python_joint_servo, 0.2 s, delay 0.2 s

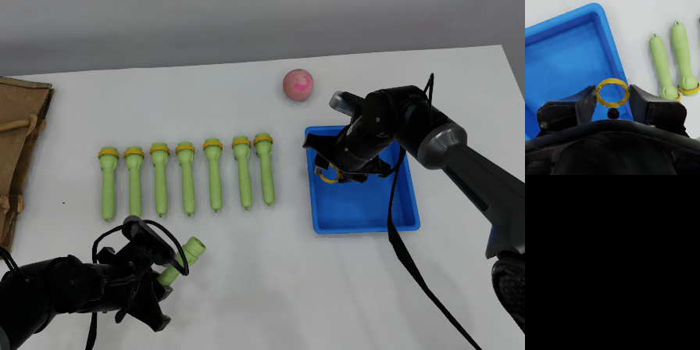R joints 11 130 -97 12 57 33, 434 -130 101, 6 19 -98, 37 91 20, 39. L joints -17 96 -42 -25 34 53, 258 169 110, 11 -30 -95, 76 64 -11, 22. Camera 166 18 747, 38 -4 -92, -8 -100 0
right.servo_j([0.196, 2.272, -1.690, 0.210, 1.002, 0.571])
right.gripper.move(0.039)
left.servo_j([-0.301, 1.677, -0.740, -0.442, 0.590, 0.920])
left.gripper.move(0.022)

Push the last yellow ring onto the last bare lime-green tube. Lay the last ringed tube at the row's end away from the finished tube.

right.servo_j([0.244, 2.177, -1.577, 0.428, 0.972, 0.321])
right.gripper.move(0.000)
left.servo_j([-0.213, 1.534, -0.641, -0.626, 0.627, 1.288])
left.gripper.move(0.000)
